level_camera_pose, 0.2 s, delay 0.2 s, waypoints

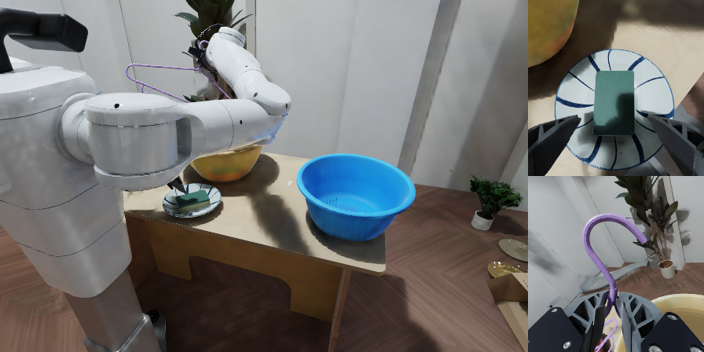R -220 198 1100, -46 30 84, 83 49 28, 14. L -281 539 835, 39 91 17, 41 0 -91, 78. Camera 637, 0 51 86, 100 0 0
R445550525454530584583549528014 L430635459539591517541500409078

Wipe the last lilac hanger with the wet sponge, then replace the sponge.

R445548525454529584583548528000 L430635459538591517541500409079
